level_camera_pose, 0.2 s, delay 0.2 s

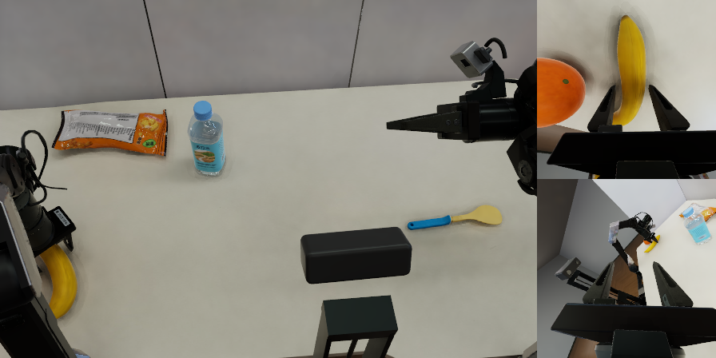R 183 554 478, -100 -1 -8, -6 76 65, 68. L -368 834 425, -2 100 5, 74 -2 67, 57. Camera 854, 0 82 58, 100 0 0
R546638370400499492494576565068 L408708356498600505574498567057

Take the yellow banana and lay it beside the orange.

R546639370400499492494576565068 L408697356498600505574498567058
